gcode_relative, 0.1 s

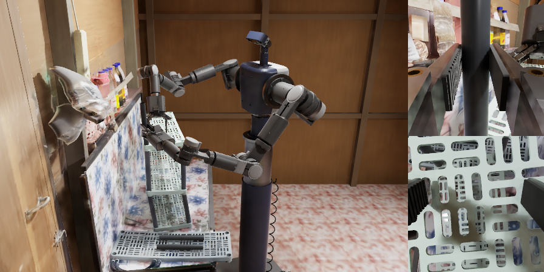R 578 -3 486, 8 46 -88, 97 -24 -4, 75. L 665 127 578, 25 -96 15, -97 -25 3, 23. Camera 943 1676 1097, -32 -88 -34, -94 34 0

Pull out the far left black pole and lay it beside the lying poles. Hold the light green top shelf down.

T2 G91 G1 X0.1 Y-0.1 Z5.8 A0.0 B0.0 C0.0 S0.0
